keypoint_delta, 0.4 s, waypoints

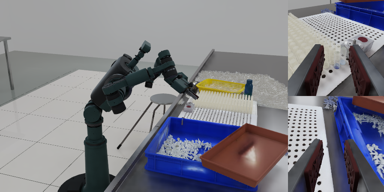R 298 626 1693, 72 49 -50, -48 -18 -86, 19. L 278 671 2033, 48 25 -84, -87 1 -49, 21. Base. Camera 826, 0 34 94, 100 0 0

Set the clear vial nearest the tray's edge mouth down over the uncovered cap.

done
